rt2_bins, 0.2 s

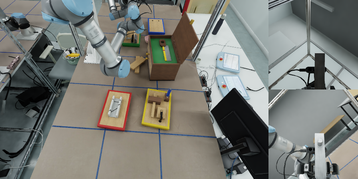R 333 132 488, -11 98 -16, 73 -3 -69, 20. L 334 192 487, 39 -80 46, -73 4 69, 36. Camera 415 -1131 1006, -2 57 -82, 100 5 1

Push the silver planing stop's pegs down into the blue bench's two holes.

0 128 128 128 128 128 128 255 129 126 129 128 128 128 149
